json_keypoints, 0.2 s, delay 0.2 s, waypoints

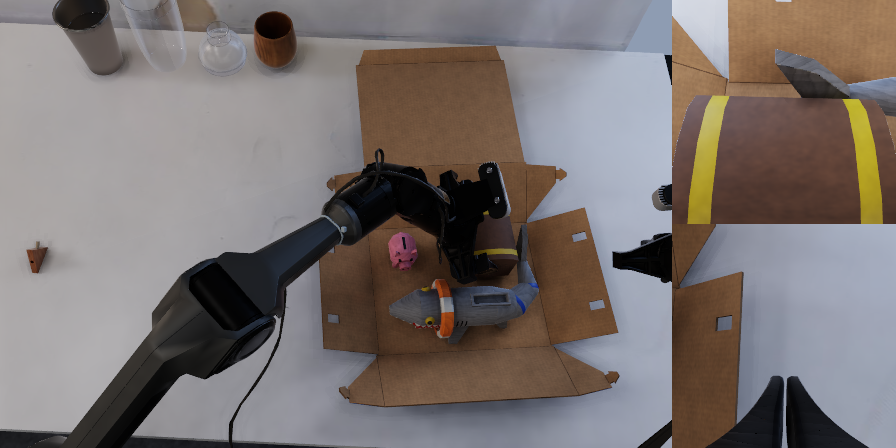R 345 -411 124, 51 4 -86, 11 -99 2, 1. L 378 -204 54, 8 -65 -75, -99 -12 0, 86. Camera -3 3 857, 44 1 -90, 5 -100 2
{"right": {"points": [283.3, -416.0, 227.5, 343.5, -400.5, 124.3, 345.8, -421.4, 124.7]}, "left": {"points": [368.8, -125.7, 144.4, 325.4, -210.6, 54.3, 430.7, -197.9, 54.1]}}

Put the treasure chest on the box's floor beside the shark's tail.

{"right": {"points": [280.2, -414.6, 225.9, 338.5, -396.6, 122.0, 340.9, -417.6, 121.9]}, "left": {"points": [364.8, -123.7, 129.7, 327.0, -206.8, 39.3, 418.2, -196.3, 38.2]}}
